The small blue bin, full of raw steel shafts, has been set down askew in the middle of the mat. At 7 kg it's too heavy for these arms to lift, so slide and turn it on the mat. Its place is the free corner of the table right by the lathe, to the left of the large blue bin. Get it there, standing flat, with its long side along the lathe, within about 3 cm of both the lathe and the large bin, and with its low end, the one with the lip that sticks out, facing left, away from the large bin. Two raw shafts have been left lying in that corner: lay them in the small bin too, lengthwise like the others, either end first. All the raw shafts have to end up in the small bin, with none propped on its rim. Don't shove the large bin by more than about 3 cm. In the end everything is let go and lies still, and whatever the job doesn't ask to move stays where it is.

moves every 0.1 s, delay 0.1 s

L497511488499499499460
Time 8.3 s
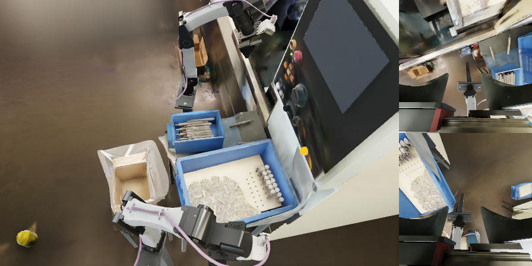C558 R521733289545589494488499401087 L557733508547588493487499401087

L494522476499498499460
L493535460498496498473
L494541452497493496495
L495547448496490496500
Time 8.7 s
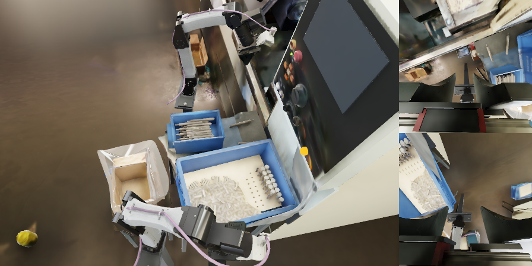C558 R521733289545589494488499401087 L557746495549587490483498401043

L496551449495488497500
L499551449495487497500
L500549449496487497500
L503547448496487497500
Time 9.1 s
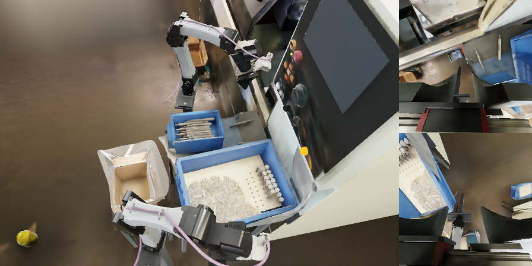C558 R521733289545589494488499401087 L556764475552584488486494401043

L506549446496487497500
L508550445497487498500
L508547443498488498500
L511541442499489497500
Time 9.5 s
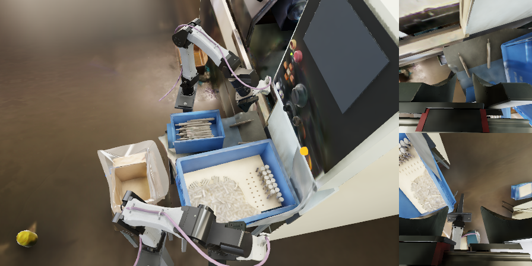C558 R521733289545589494488499401087 L558779456555583488491491401043

L514535441499490497500
L519521445499490495500
L524507446497491493500
L523498457496493493500
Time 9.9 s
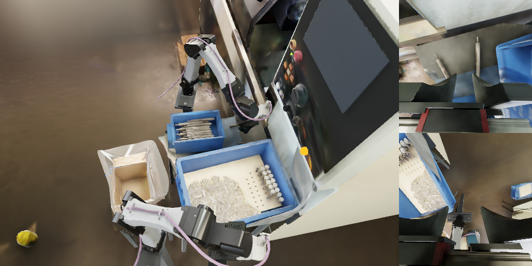C558 R521733289545589494488499401087 L559795438554584494496495400043

L522495466496494494500
L517492479497495495500
L512491487498497495500
L508491493498498496500
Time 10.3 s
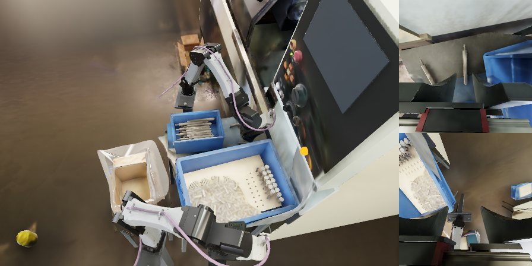C558 R521733289545589494488499401087 L563797429557582495500493400043

L507491494499498497500
L507491495498498497500
L507491494498498497500
L506494495499499497500
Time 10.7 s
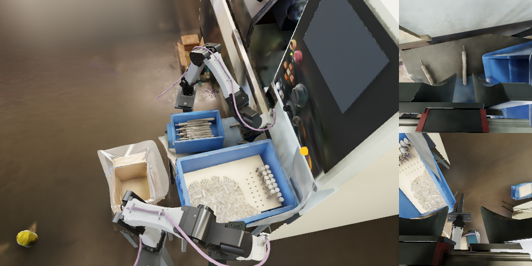C558 R521733289545589494488499401087 L564796428558582495501493400043

L504495496
L502499498
hold
hold
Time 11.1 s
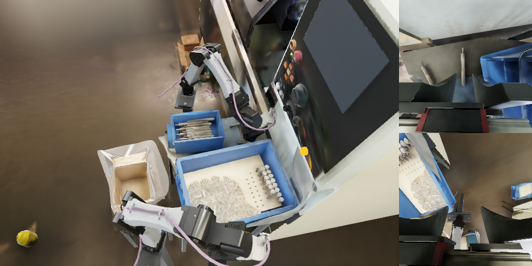C558 R521733289545589494488499401087 L565795427559580495502493400043

hold
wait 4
L497512503
L494524506
L491535510
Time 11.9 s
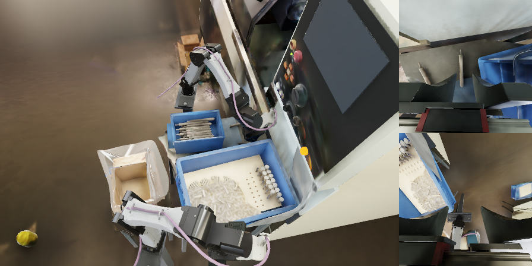C558 R521733289545589494488499401087 L567795425562578491501488401043

L489542514505500505500
L493536510504500504500
L495530507503500504500
L494521508503500503500
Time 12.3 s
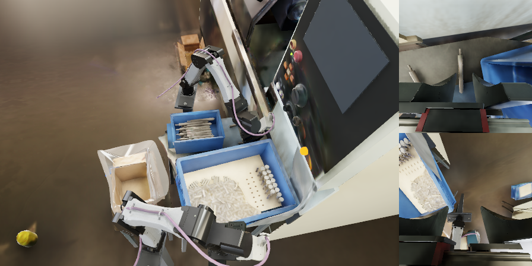C558 R521733289545589494488499401087 L566804425561579492501489401043

L493516509503500503500
L492512509503500503500
L492512510503500503500
L493512510503500503500
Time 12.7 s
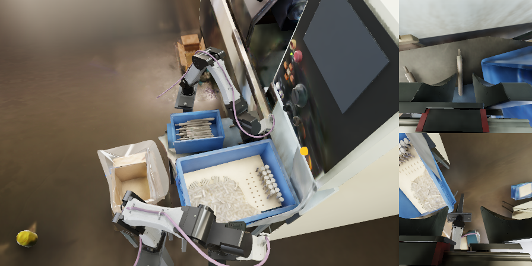C558 R521733289545589494488499401087 L566805425561579492501489401043

L493512510503500503500
L494509508502500503500
L496506505
L496504503
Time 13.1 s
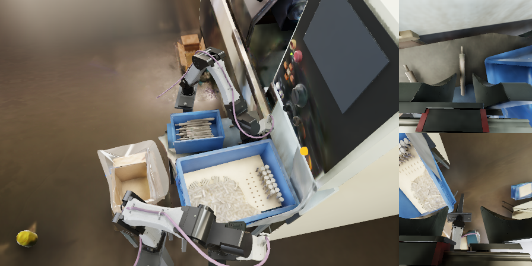C558 R521733289545589494488499401087 L565807427560580494501491400043

L496504503
L496504503501501502460
L496504503501501502460
L496503501500501502478
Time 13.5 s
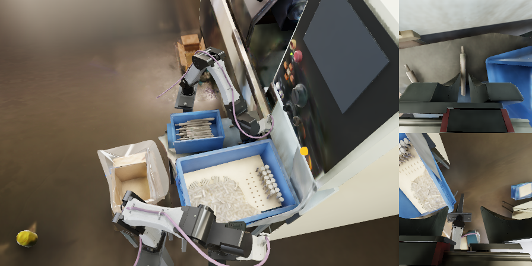C558 R521733289545589494488499401087 L565807427560580494502492400012

L496502500500501502489
L496502500500501502489
L497502500500501501489
L496484501
L496466502
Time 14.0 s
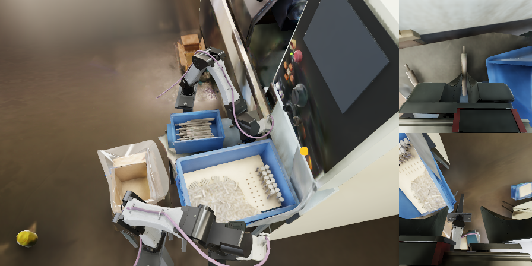C558 R521733289545589494488499401087 L565807427560580495502492400012

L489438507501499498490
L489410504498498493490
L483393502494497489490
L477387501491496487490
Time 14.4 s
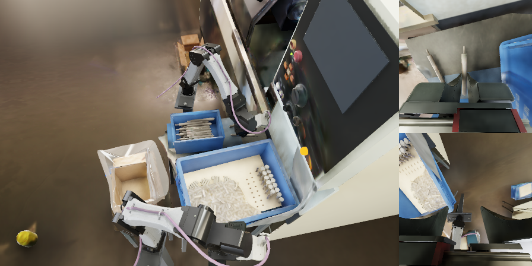C558 R521733289545589494488499401087 L554794436552586504500504400004

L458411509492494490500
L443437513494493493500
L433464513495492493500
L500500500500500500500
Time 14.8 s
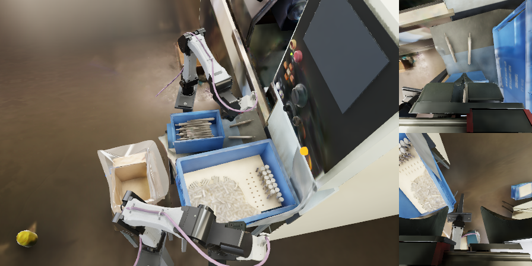C558 R521733289545589494488499401087 L532773440553585503500504400000

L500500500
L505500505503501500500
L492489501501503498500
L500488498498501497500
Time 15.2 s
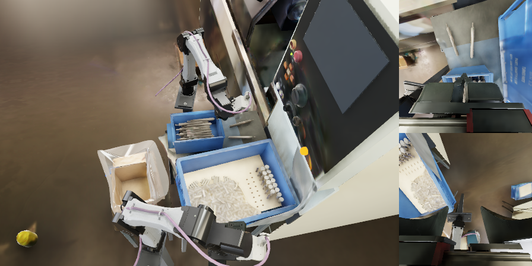C558 R521733289545589494488499401087 L531776441550586506500507400000

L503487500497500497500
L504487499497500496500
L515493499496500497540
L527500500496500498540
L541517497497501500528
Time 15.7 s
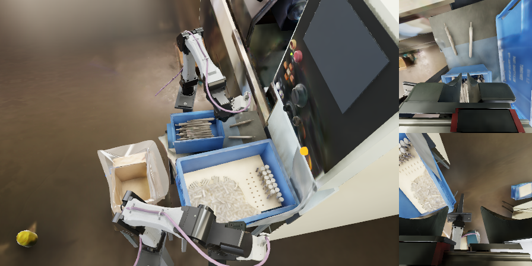C558 R521733289545589494488499401087 L534776439552586502500502400039

L548532496499502502500
L543540494502503504500
L535542496503504505500
L526531494502505504500
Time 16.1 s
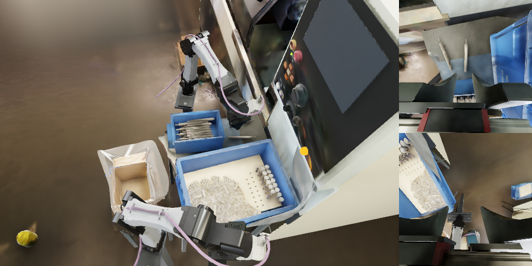C558 R521733289545589494488499401087 L549785436551586499502498400041

L521522494502504503500
L513513496502503502500
L511505495
L511498494
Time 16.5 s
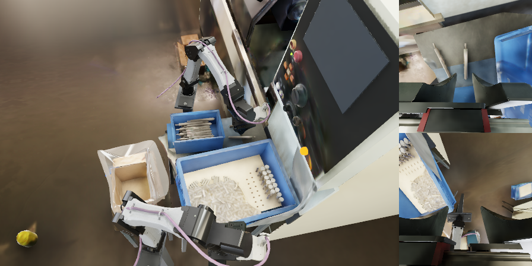C558 R521733289545589494488499401087 L552791437548588500499501400041

L511496494
L511496494
L511496494
L508497496
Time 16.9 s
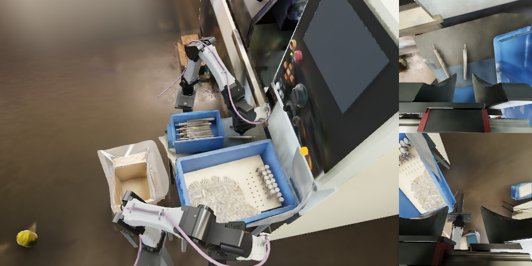C558 R521733289545589494488499401087 L553791436548588499499500400041

L505499498
L502500499
hold
hold
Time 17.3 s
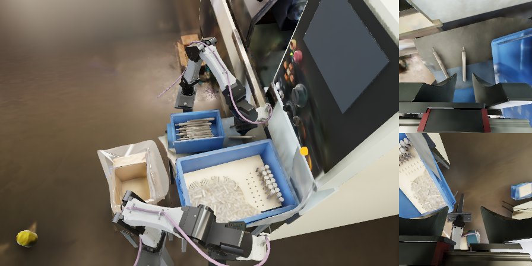C558 R521733289545589494488499401087 L554791435549587499498500400041

hold
L496511503501499501500
L491523507502499502500
L490535509503499503500
L487544512504499504500
L489542510504499504500
